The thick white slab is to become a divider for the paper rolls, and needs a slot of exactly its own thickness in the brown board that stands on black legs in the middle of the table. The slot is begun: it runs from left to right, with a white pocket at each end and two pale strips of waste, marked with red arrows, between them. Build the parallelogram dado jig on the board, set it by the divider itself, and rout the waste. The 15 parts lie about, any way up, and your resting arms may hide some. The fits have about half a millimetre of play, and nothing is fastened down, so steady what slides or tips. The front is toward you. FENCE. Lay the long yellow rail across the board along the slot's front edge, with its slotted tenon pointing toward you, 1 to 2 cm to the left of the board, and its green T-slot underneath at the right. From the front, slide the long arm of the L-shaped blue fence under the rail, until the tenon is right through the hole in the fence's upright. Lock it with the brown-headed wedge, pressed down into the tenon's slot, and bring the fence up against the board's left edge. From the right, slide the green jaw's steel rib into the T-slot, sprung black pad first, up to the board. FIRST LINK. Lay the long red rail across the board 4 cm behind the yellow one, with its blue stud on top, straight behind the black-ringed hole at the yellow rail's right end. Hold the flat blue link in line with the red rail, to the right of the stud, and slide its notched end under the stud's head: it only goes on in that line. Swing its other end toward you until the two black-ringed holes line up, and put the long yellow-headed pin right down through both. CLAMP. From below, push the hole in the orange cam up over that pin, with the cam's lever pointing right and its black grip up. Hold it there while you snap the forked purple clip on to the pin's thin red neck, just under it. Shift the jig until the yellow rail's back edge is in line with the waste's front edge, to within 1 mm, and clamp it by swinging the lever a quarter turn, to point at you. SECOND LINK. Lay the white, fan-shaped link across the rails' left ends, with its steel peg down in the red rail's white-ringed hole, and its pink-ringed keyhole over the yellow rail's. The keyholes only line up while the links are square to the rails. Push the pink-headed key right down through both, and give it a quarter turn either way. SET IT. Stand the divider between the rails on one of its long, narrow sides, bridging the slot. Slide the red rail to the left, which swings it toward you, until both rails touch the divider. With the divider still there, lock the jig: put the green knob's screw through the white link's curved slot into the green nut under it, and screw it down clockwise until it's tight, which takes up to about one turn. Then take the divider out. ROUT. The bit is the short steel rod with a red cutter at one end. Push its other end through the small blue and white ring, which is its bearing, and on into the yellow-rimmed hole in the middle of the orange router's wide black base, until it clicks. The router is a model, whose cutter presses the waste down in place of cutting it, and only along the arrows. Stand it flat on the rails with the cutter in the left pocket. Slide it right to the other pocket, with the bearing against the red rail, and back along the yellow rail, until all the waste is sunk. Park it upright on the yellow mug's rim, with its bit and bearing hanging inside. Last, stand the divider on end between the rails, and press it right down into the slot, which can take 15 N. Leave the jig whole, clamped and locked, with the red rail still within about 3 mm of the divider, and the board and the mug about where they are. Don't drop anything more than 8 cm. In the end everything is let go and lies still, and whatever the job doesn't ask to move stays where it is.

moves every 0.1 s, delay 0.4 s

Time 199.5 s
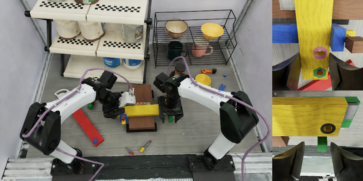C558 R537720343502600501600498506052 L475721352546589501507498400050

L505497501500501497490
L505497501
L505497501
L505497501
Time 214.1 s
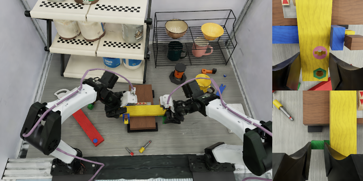C558 R530717342421561501499496600024 L479720353550587502505499400050

R490498500499499503500
R490498500499498503500
R490498500499498503500
R490498500499498504500
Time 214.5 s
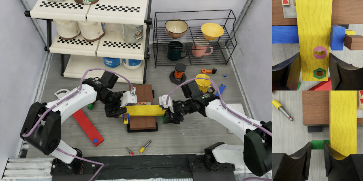C558 R529717342422562502499496600024 L479720353550587502504499400050

R490498500499498504500
R490498500499498504500
R490498500499498504500
R490498500499498504500
R490498500499498504500
R490498500499498504500
R490498500499498504500
R495499500500499502500
R499500500500499501500
R501500500
R498499499
R495499499500500501500
R495499499500498501500
R495499499500495501500
R492499499500498502500
R489498499500500502500
R489498499500498502500
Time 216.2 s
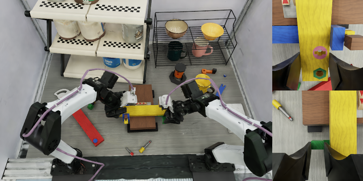C558 R529717342422563502500496600024 L479720353550587502504499400050

R489498499500495502500
R488498499499496503500
R486498499499497504500
R486498499499498504500
